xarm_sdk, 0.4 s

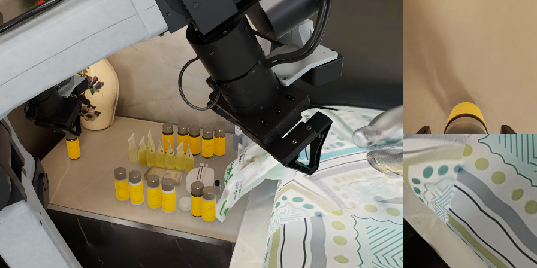R 276 -185 315, 51 2 -86, 3 -100 0, 98. L 145 374 76, 36 29 -88, 64 -77 1, 37. Camera -34 -539 615, 42 74 -53, 87 -49 0
right.set_servo_cartesian([275.8, -185.3, 315.1, -179.7, -31.0, 1.6])
right.set_gripper_position(850)
left.set_servo_cartesian([145.3, 373.5, 76.5, 179.1, -27.8, 40.5])
left.set_gripper_position(316)

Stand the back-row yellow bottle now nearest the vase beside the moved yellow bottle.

right.set_servo_cartesian([275.9, -185.3, 315.3, -179.7, -31.0, 1.7])
left.set_servo_cartesian([170.0, 347.2, 149.6, 181.5, -32.4, 30.4])
left.set_gripper_position(325)
